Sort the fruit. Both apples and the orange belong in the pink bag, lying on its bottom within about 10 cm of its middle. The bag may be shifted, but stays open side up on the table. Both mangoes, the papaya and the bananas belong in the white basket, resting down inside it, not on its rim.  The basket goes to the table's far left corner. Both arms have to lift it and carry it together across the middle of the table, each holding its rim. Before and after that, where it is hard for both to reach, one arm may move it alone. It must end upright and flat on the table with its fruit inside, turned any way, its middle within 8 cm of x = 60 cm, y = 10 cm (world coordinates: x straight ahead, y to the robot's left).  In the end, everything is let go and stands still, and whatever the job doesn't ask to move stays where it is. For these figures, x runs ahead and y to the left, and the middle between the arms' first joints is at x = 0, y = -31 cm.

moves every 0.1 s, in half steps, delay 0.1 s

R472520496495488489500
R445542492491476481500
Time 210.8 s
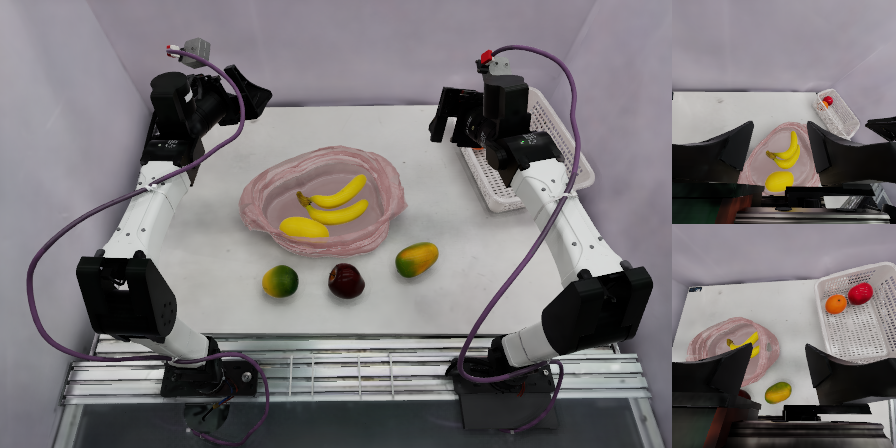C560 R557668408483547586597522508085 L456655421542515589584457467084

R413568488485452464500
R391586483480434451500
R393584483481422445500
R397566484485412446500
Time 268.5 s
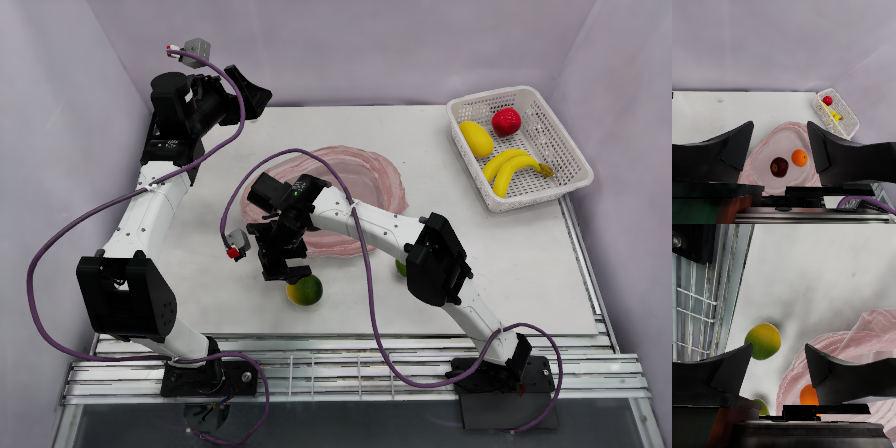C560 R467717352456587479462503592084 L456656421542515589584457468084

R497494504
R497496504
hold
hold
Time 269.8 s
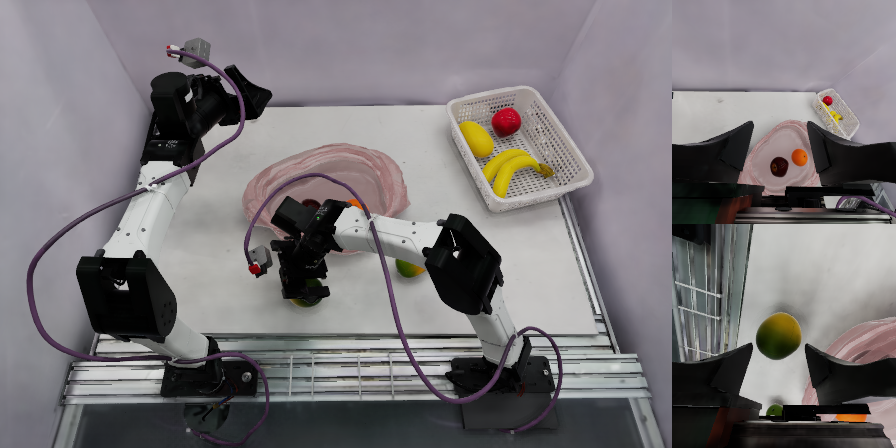C560 R477726345455588482472505596084 L456656421542515589584457468084

R503488506508506503500
R497518504506504503500
R486548500506504503500
R478568497
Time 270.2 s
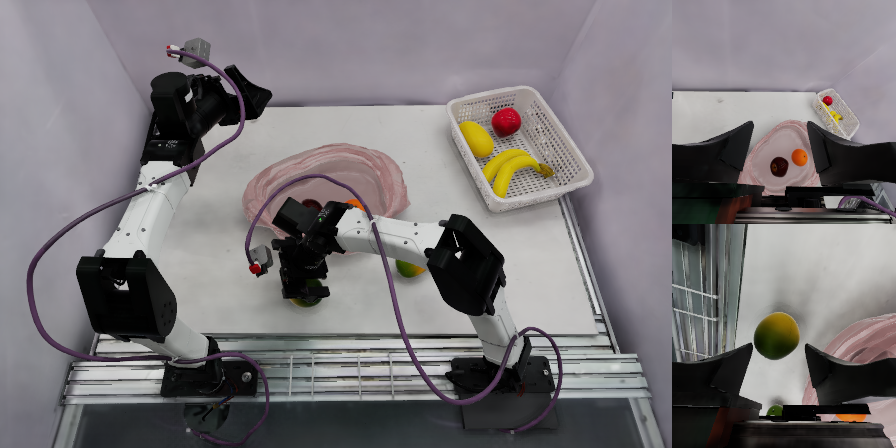C560 R477727346454588485474503597084 L456656421542515589584457468084

R474580496
R480566501
R489556505
R497540506
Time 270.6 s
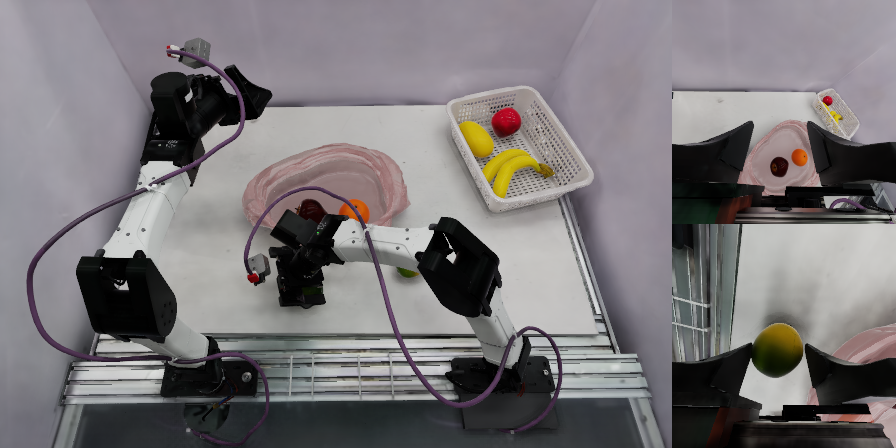C560 R474734345452587487474500597084 L456656421542515589584457468084

R499530504
R502530502
R504530501497500495500
R506528501497500495500
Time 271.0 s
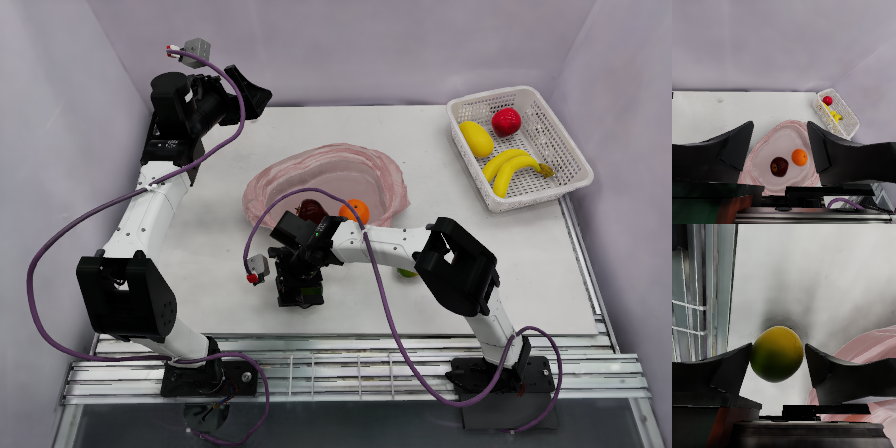C560 R473734345451587488475500597084 L456656421542515589584457468084

R506522501
R502512498498500498470
R500504498498498500470
R498500498500498500476
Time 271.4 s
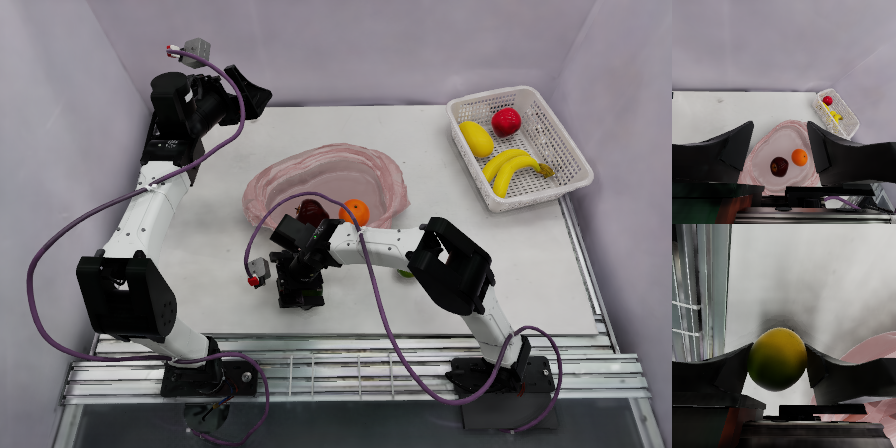C560 R474738345453587487475501597078 L456656421542515589584457468084

R500500500500498500478
R498500498500498500478
R500502500500500500478
R498500498
hold
R504464501
R510426503
R518368504500504500490
R519312507500508502490
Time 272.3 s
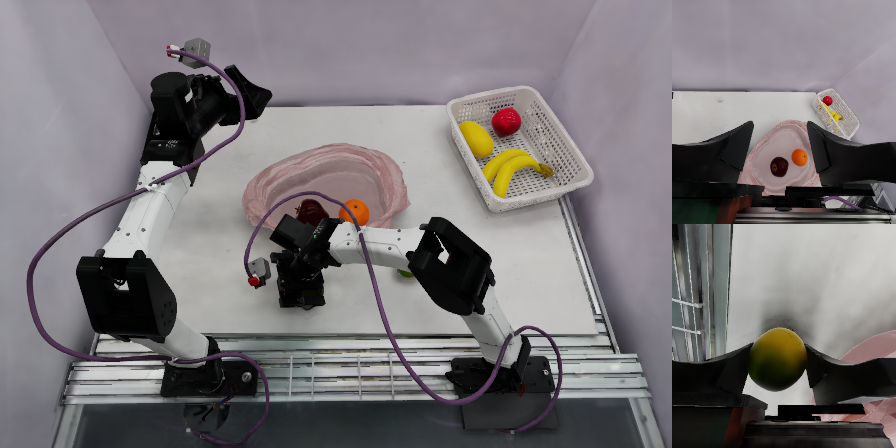C560 R475735344456589485475504597076 L456656421542515589584457468084

R531272512503516506490
R546256514503524506490
R606318535500532502490
R658390554499538496490
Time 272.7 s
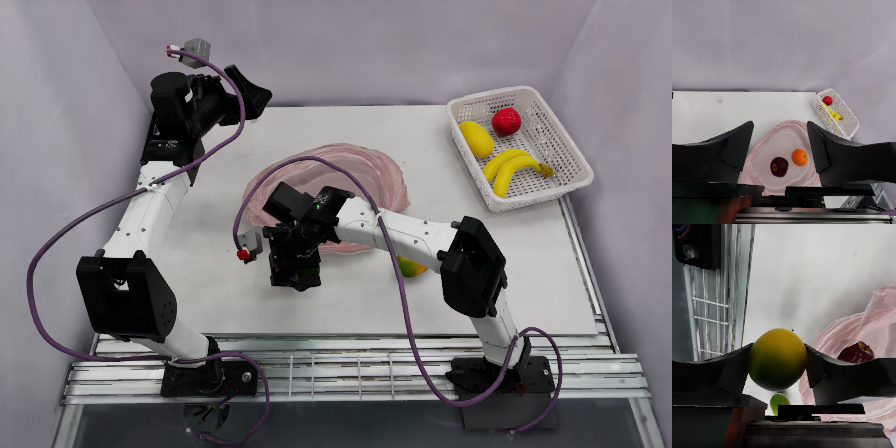C560 R475704348449586491480499598076 L456656421542515589584457468084

R698454569495544491490
R704480576495546491490
R687482576499542496490
R676478572502538500490
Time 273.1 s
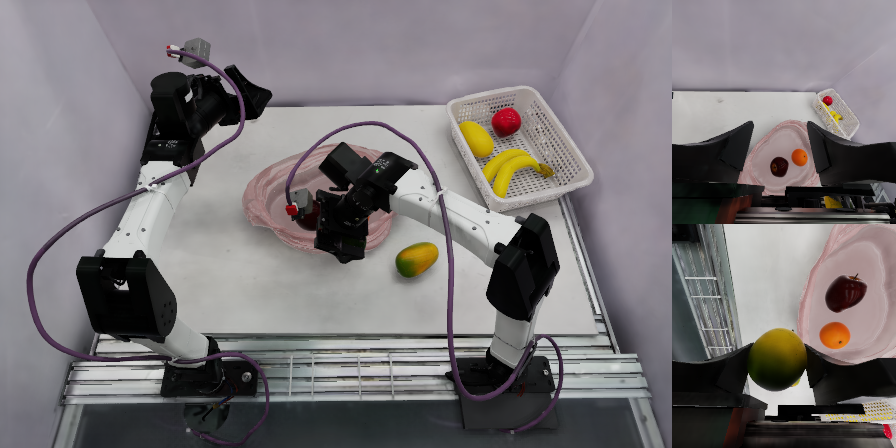C560 R505701361453588500507503600076 L456656421542515589584457468084

R672476570504538503490
R670476568503538505490
R669476565503538505490
R667478563503538505490
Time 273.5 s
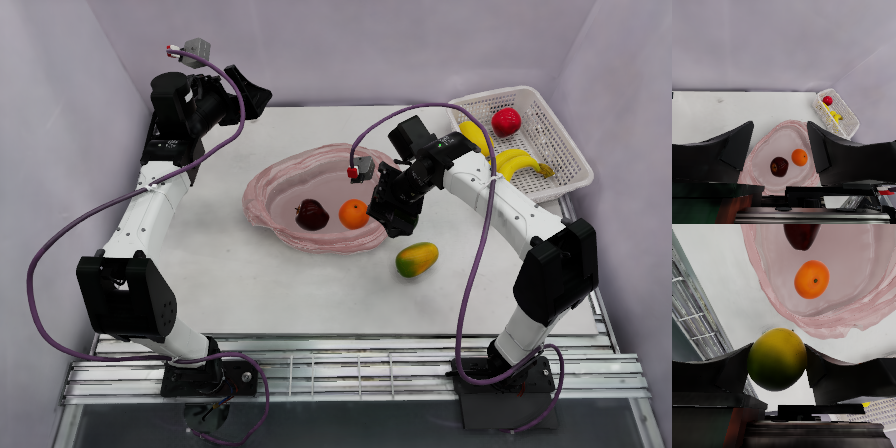C560 R533700376455588513532502595076 L456656421542515589584457468084

R665482561501538504490
R664482559501538504490
R659482560501536504490
R656482570501536504490
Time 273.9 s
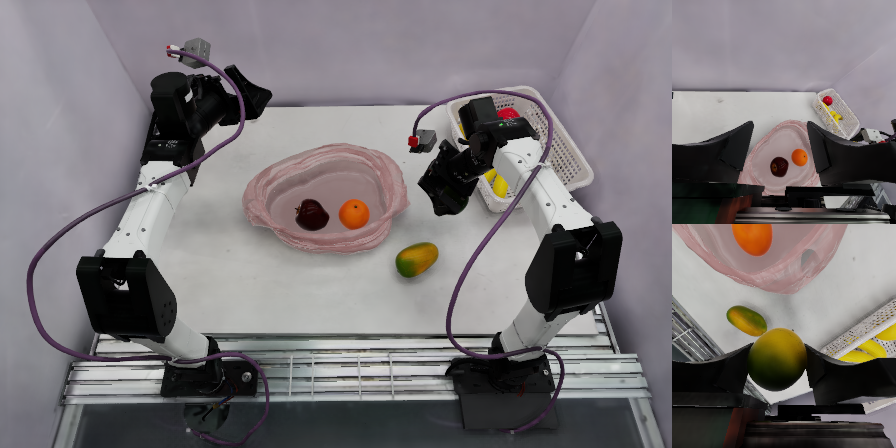C560 R558700386459588523552502585076 L456656421542515589584457468084

R655482576502536502490
R657484576502536502490
R658482572501534504490
R658482570501532504490
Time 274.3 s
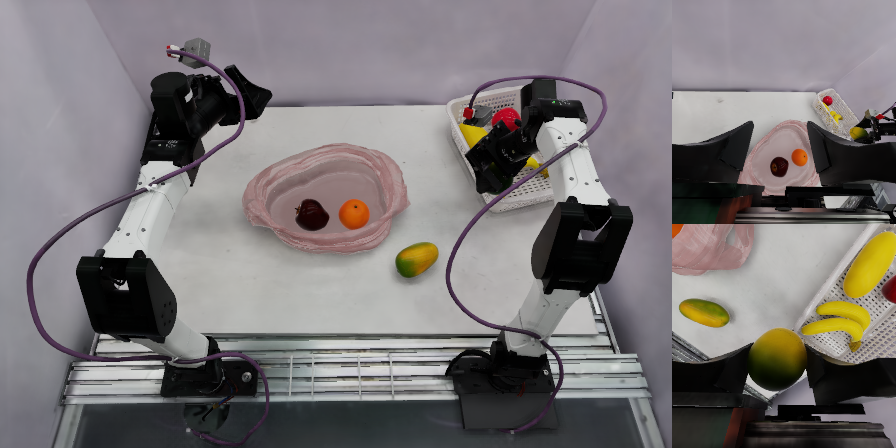C560 R584701399466588533571501571076 L456656421542515589584457468084

R652482567506530503490
R647484564510528501490
R630486554516522500490
R620484553523518497490
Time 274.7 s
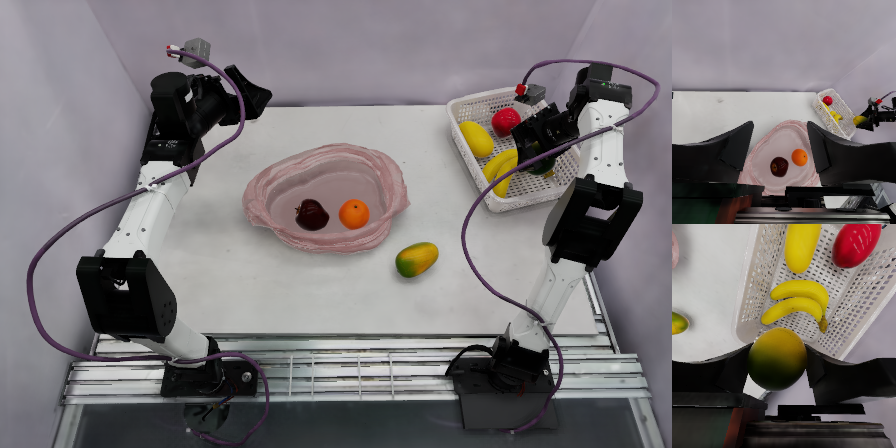C560 R611701412474587541583498556076 L456656421542515589584457468084

R578510537514514502490
R544532532506510503490
R513544524495508507490
R498544518489506509490
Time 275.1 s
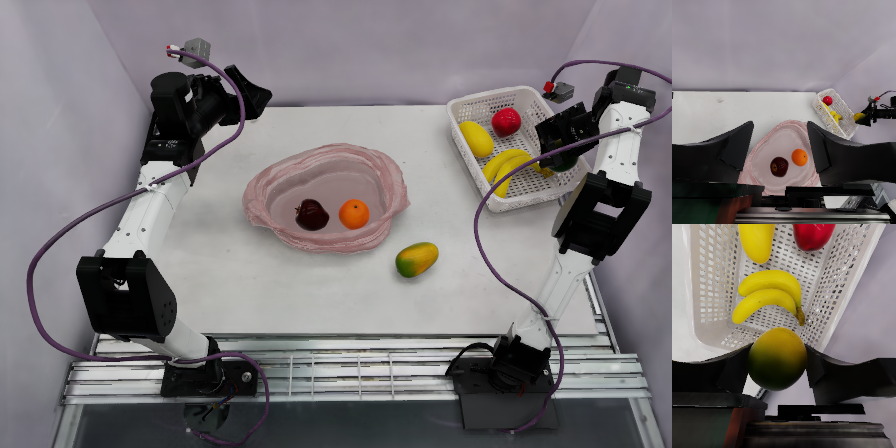C560 R624707416478586545587497549076 L456656421542515589584457468084

R496520512493506507490
R494496503497504504490
R490478497
R492472499
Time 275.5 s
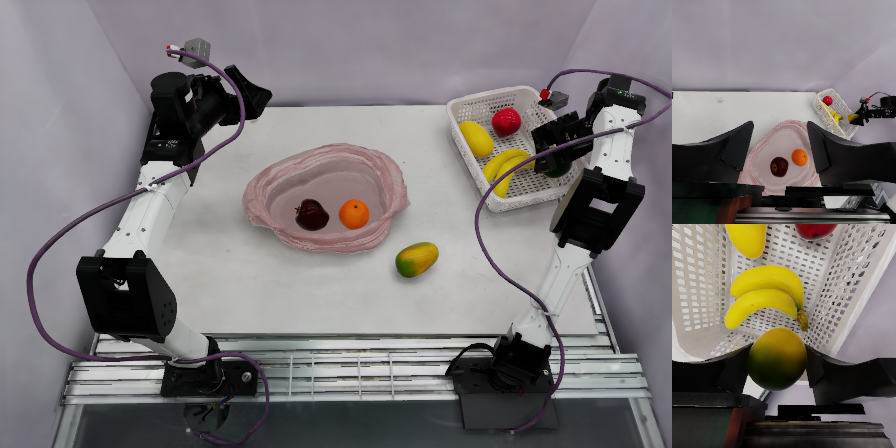C560 R625714418476588541588502547076 L456656421542515589584457468084

R492472499
R492472499
R494472499
R496474499
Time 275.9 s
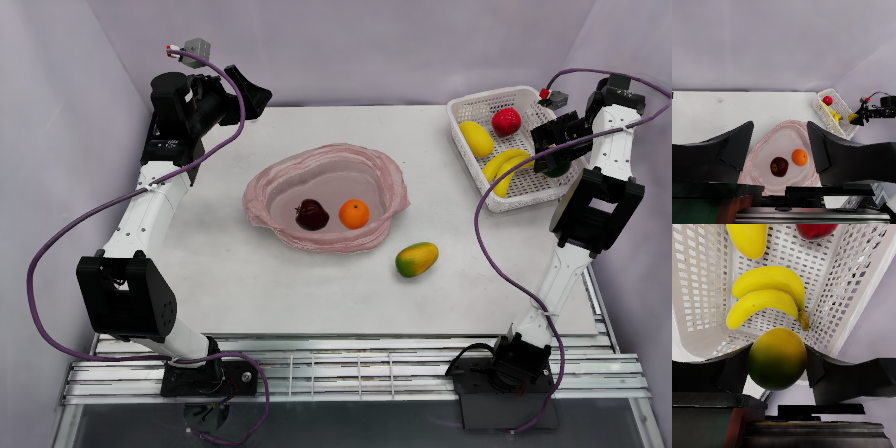C560 R624714418476588541588503547076 L456656421542515589584457468084

R498478498
R498482498
R500484500
R500486500
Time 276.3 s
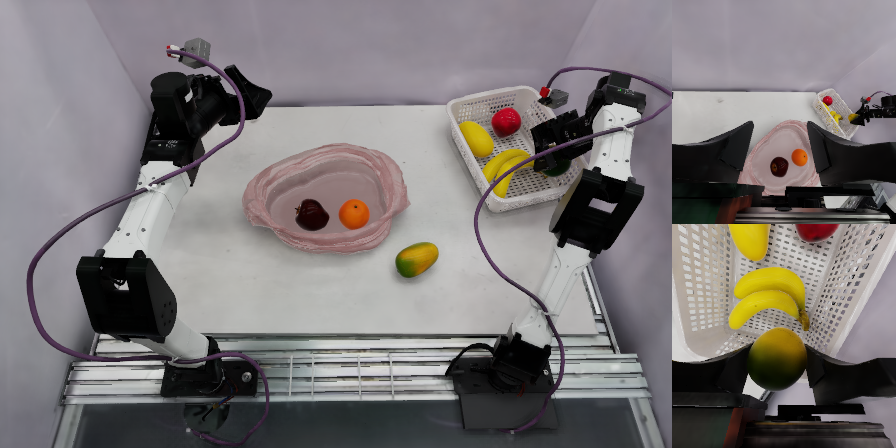C560 R624712418476588541589503546076 L456656421542515589584457468084

R500488500
R500492500
hold
hold
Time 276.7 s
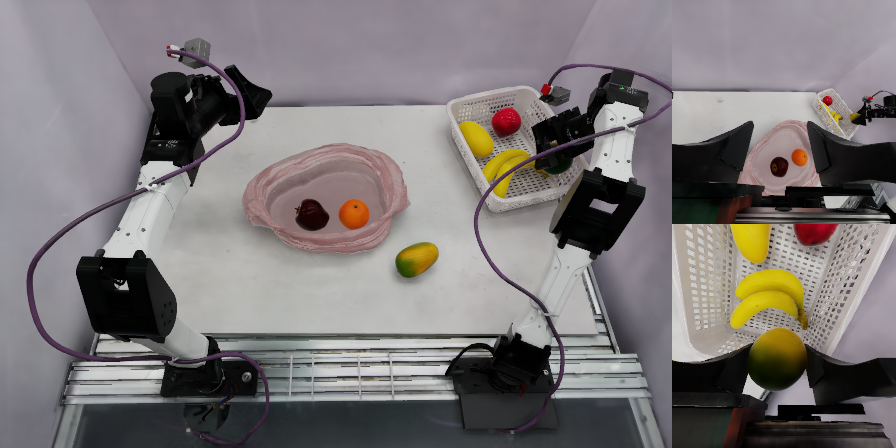C560 R624710418476587543589501546076 L456656421542515589584457468084

R500506500
R500506500
R500506500
R500506500
R500506500
R500506500
R500506500
R493530495500506500490
R485554488500512500490
R483578494500512500490
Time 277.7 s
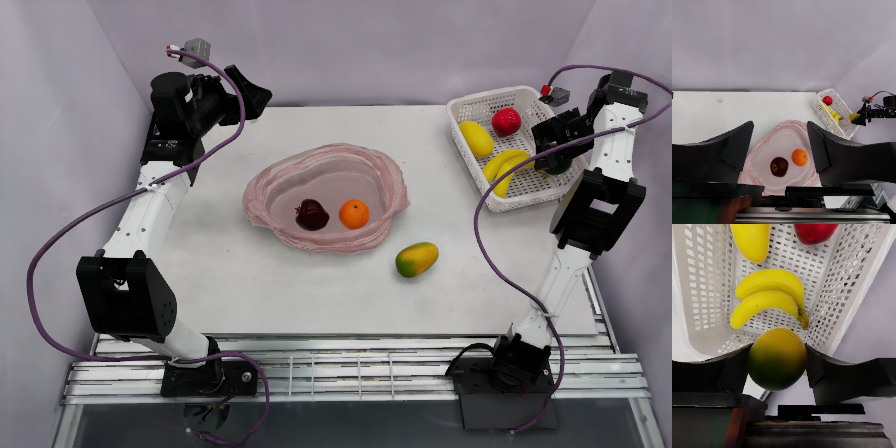C560 R623713417476588541589503545076 L456656421542515589584457468084

R492578515506508497490
R504578533511506491490
R506584529509506491490
R507578525507504493490
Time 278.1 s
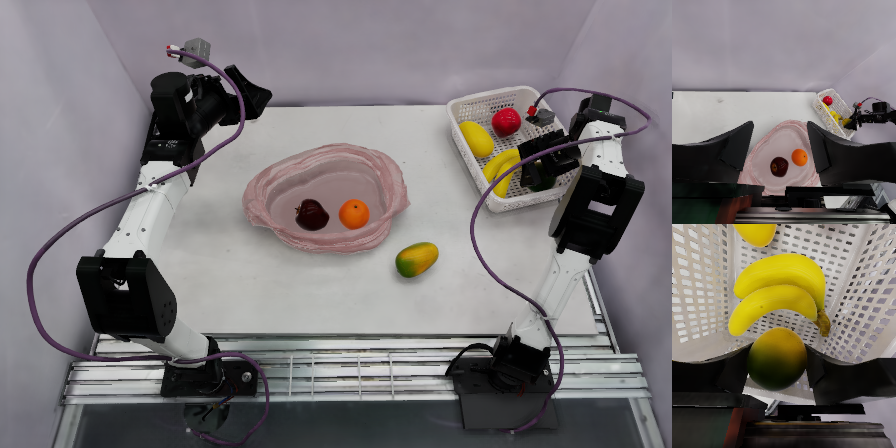C560 R619728415475588541590506543076 L456656421542515589584457468084

R507572525507504493490
R509552521505504495490
R508544513501504496490
R509536507
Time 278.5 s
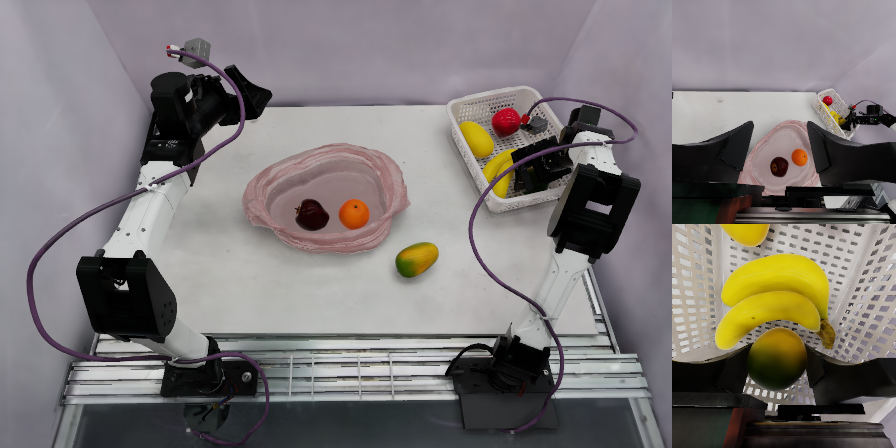C560 R619732417477587544590503543076 L456656421542515589584457468084

R508536503
R506536499494502497490
R504538499494502497490
R503536496494502499490
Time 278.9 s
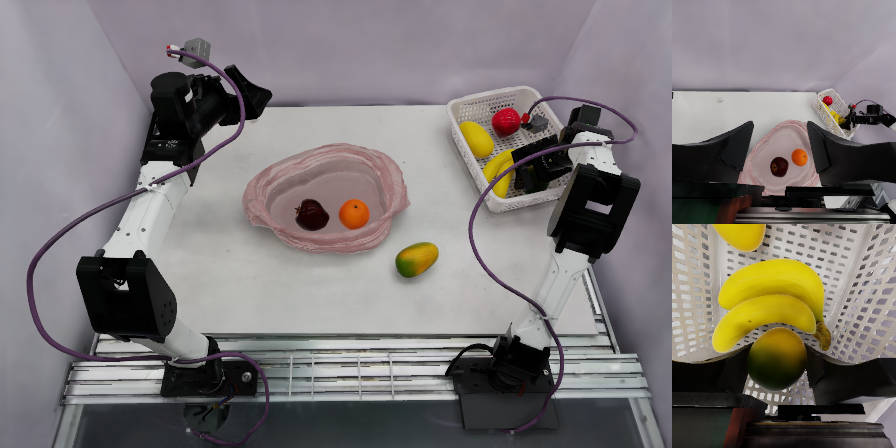C560 R619733418478586546591501542076 L456656421542515589584457468084

R501528494494502499490
R501516496496500499514
R502504500500500500509
R502500500500500500508
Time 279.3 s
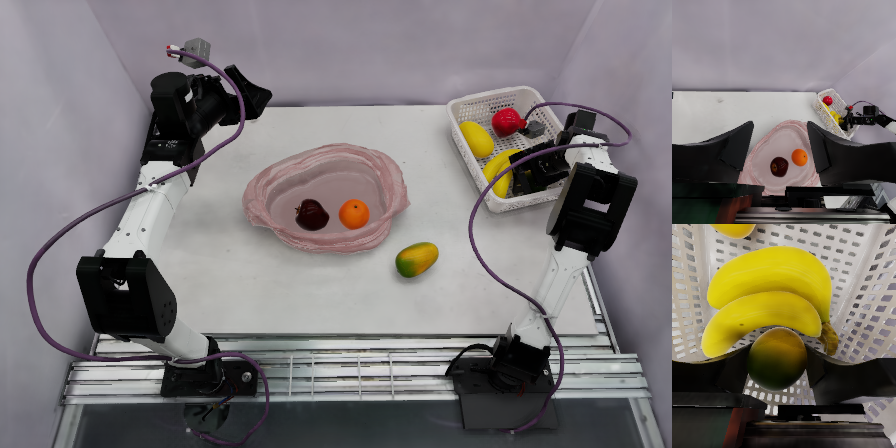C560 R619737418478587543591502541080 L456656421542515589584457468084

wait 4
R502466498
R506434499
R504400533504516501500
R502374571508532499500
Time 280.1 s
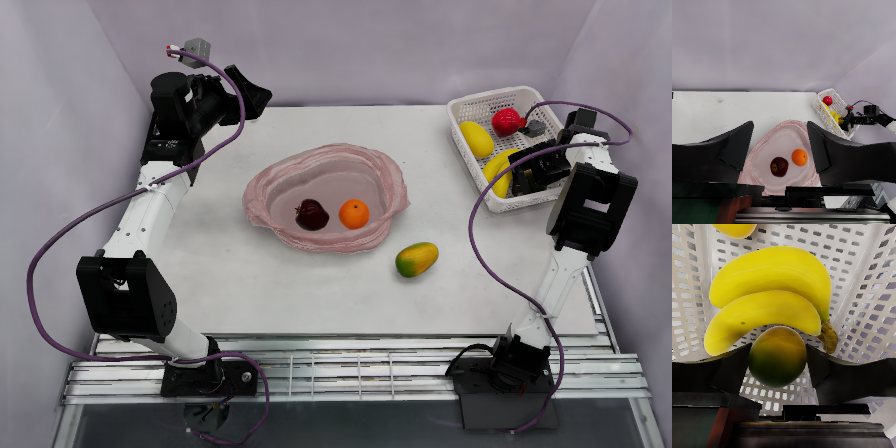C560 R620734418478588543591502541084 L456656421542515589584457468084

R498392593516558504500
R487432593519576511500
R483476578521588521500
R496486588531596524500
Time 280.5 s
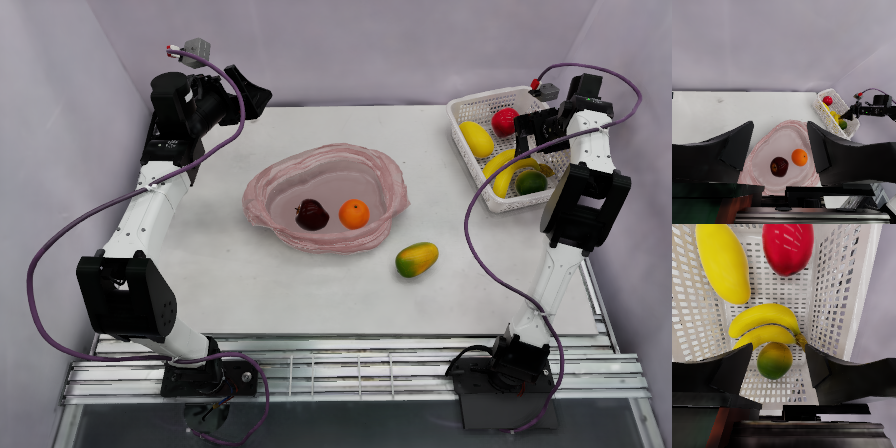C560 R618719433492583556599501514084 L456656421542515589584457468084

R507482600544598530500
R512478607552598533500
R511472609556586534500
R509468610558576532500
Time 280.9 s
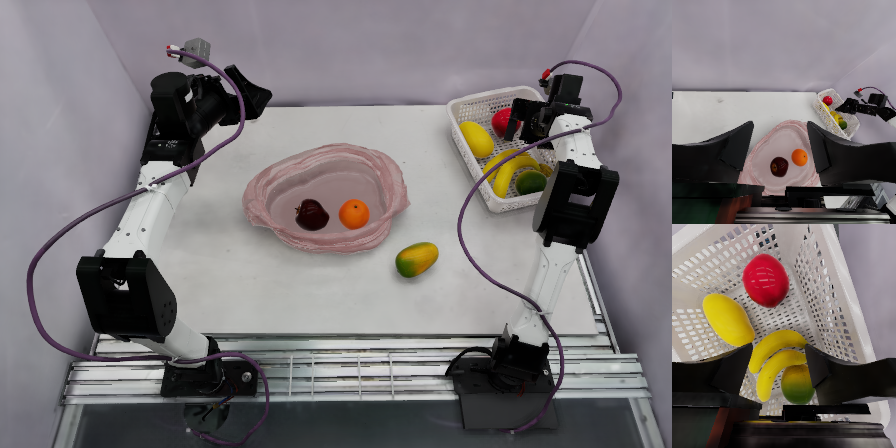C560 R617720445508573568595515472084 L456656421542515589584457468084

R507468598551560527500
R507470584541546522500
R511472556528530514500
R513464540521520507500
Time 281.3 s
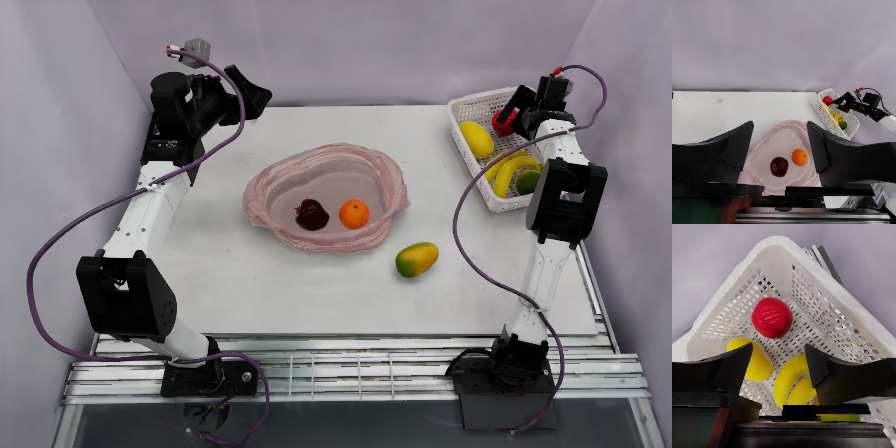C560 R616721454517564575584530455084 L456656421542515589584457468084

R516452530520512501500
R515444526519508496500
R513448524517506494500
R513450522515504494500
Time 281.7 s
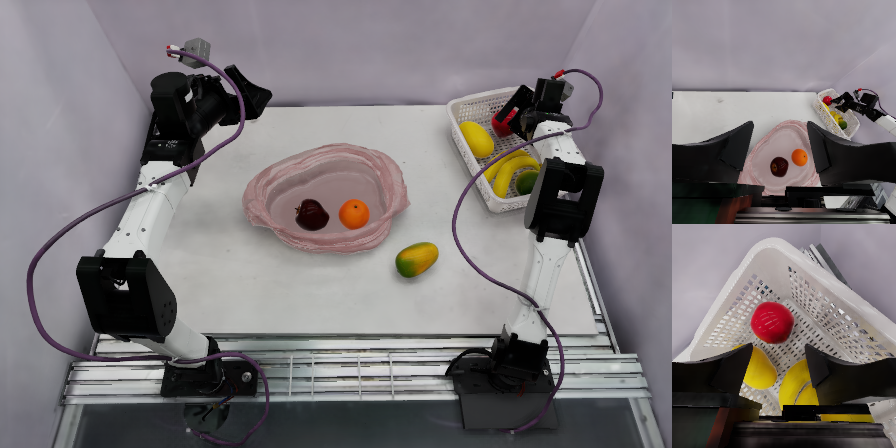C560 R616722456519563576580534452084 L456656421542515589584457468084

R511454520515504494500
R506466515511502495500
R503480505506500499500
R500488500
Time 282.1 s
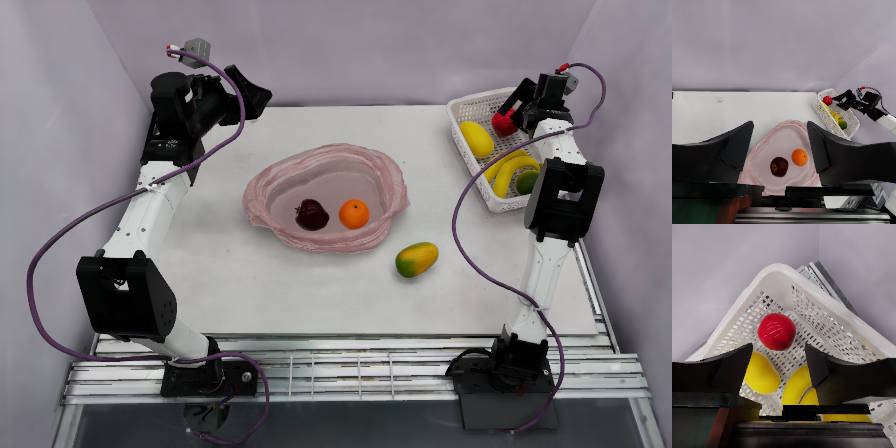C560 R618718459522558579580535452084 L456656421542515589584457468084

R498490498
R498492498
R498492498
R498492498
R498492498
R496492497
R496492499
R496494499
R498494498
R498494498
R498494498
hold
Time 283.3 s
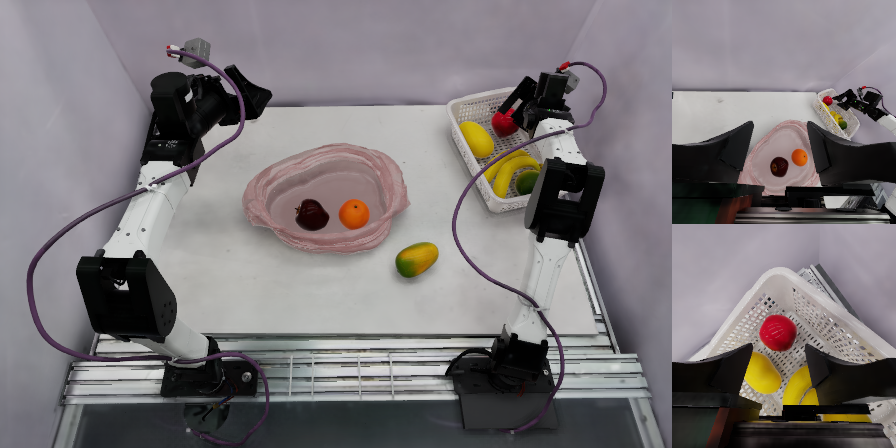C560 R618716459522556580581536453084 L456656421542515589584457468084

R500506498
R500510498
R500510498
R493532509498516500500
R485554520498530500500
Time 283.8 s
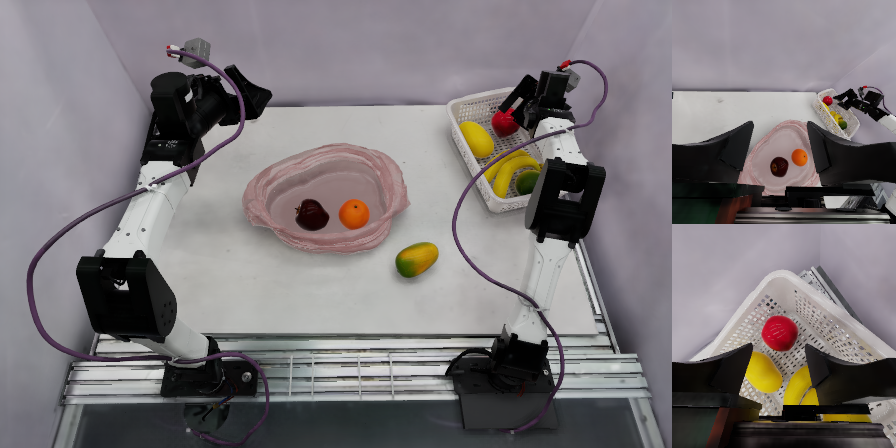C560 R618715459522556580580536453084 L456656421542515589584457468084

R487554518496530499500
R492554517496522499500
R506580529494516499500
R522602543496512499500
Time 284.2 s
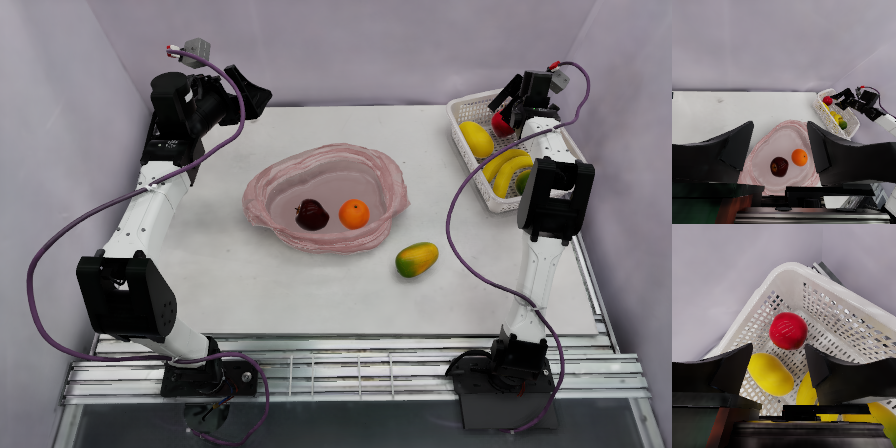C560 R612717461527556578577537448084 L456656421542515589584457468084

R529614552496512497500
R522626547494510499500
R516600528492508499500
R512566516494506499500
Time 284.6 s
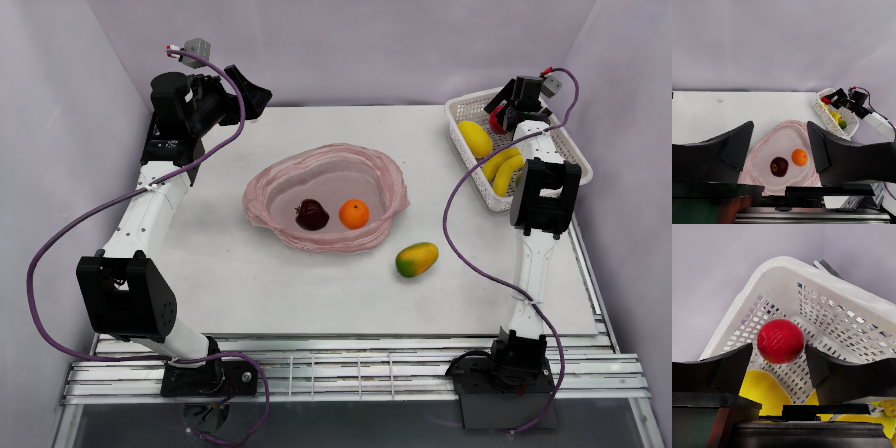C560 R614730469529556577575536445084 L456656421542515589584457468084

R511536506496506499500
R512524504498506498500
R510528501496506499500
R508534499496506499500
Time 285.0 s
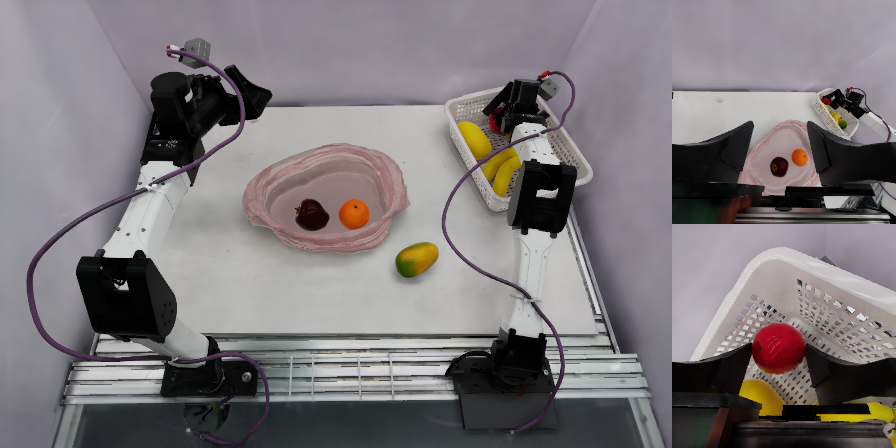C560 R614730470530556578575537445084 L456656421542515589584457468084

R508534499496504499500
R505534497494504499500
R504528499496502499470
R502512500498502500470
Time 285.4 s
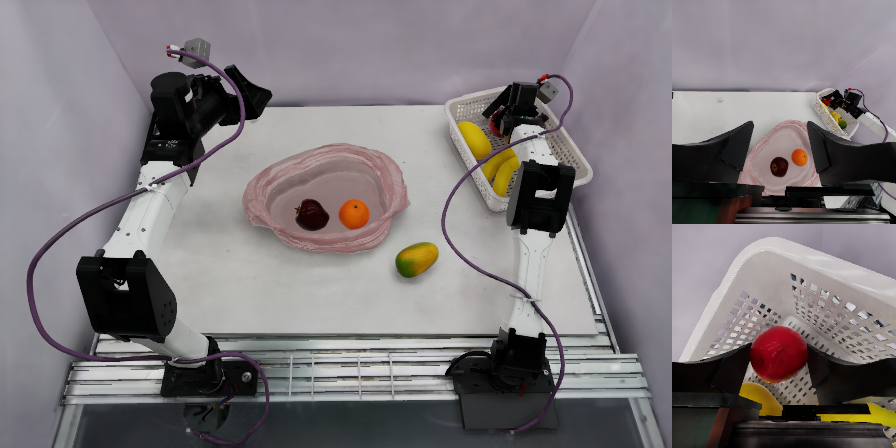C560 R615735470531557576574535443076 L456656421542515589584457468084

R502498502500500500478
R500498502500500500480
R500498500500500500480
R498500498498500500480
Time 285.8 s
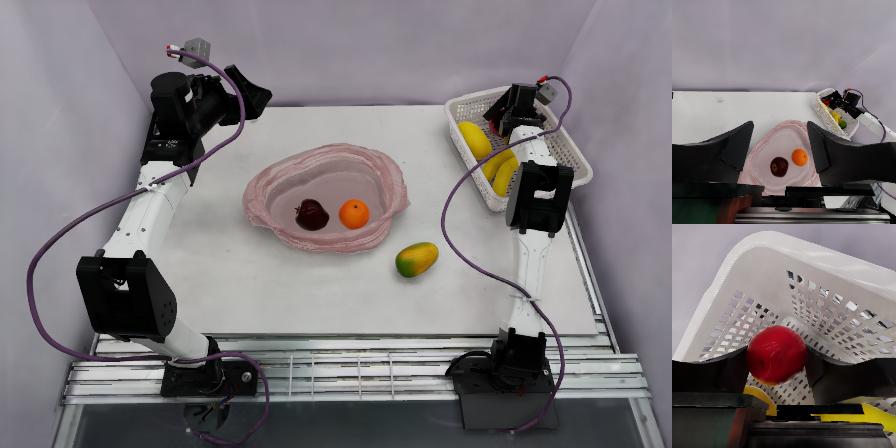C560 R616735470532557576574535443075 L456656421542515589584457468084

hold
hold
hold
hold
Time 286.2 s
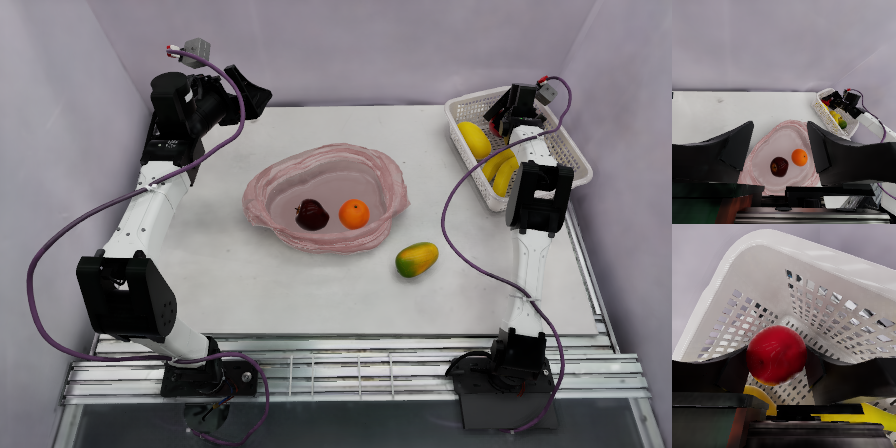C560 R616735470532557575574535442075 L456656421542515589584457468084

hold
R489466494
R478434487
R461384477502496500490
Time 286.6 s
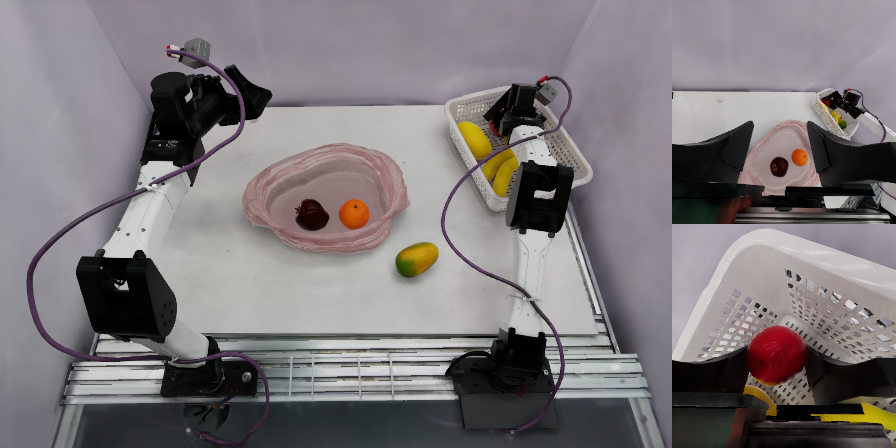C560 R616735470532558575574535442075 L456656421542515589584457468084

R444336466504490499490
R428290462512480498490
R423270459518474498490
R393324441510464499490
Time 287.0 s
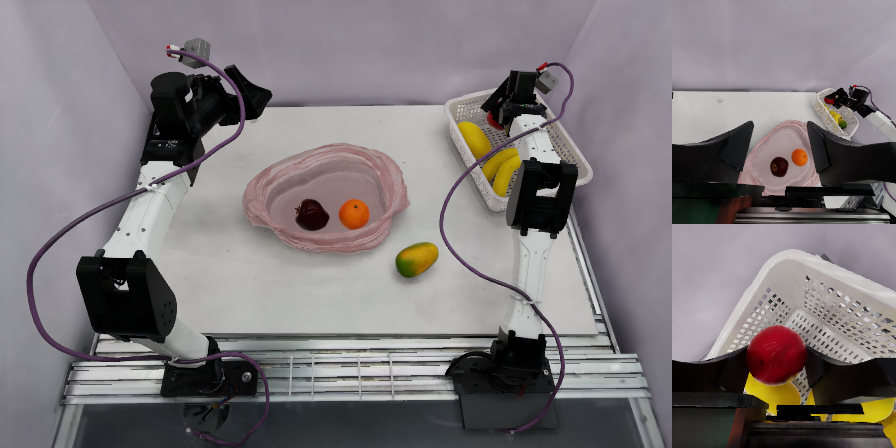C560 R609718466530558576576535444075 L456656421542515589584457468084

R365394423496456501490
R337468407486448500490
R319502405486444500490
R317506403492440501490
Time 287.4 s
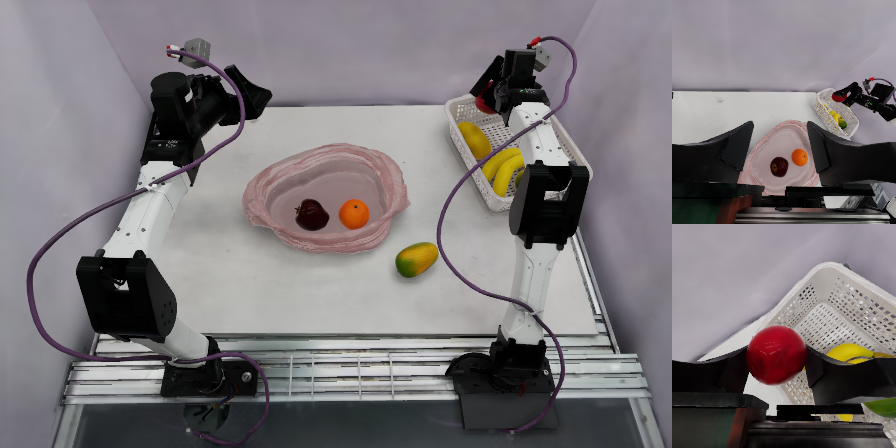C560 R591701457516557581584535458074 L456656421542515589584457468084

R327482408502440500490
R333454419514440502490
R335440421518438502490
R333444421518438504490
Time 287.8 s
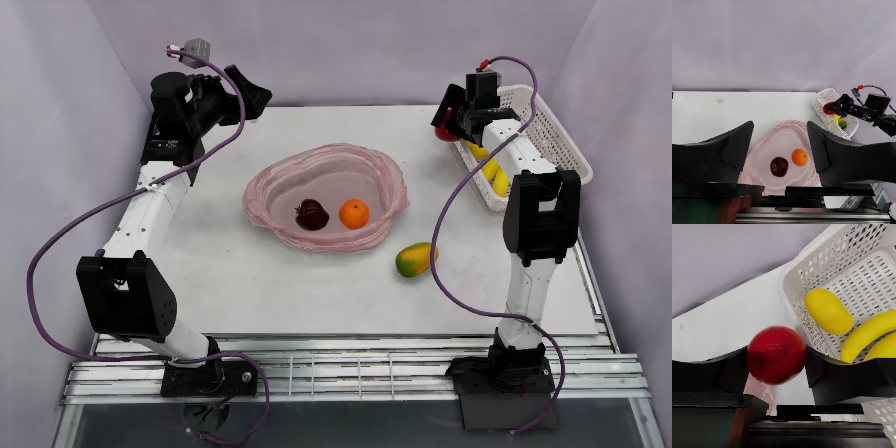C560 R565706442495564577592533479074 L456656421542515589584457468084

R331454419516438504490
R332466415513440506490
R333472411511442506490
R338472411511446506490
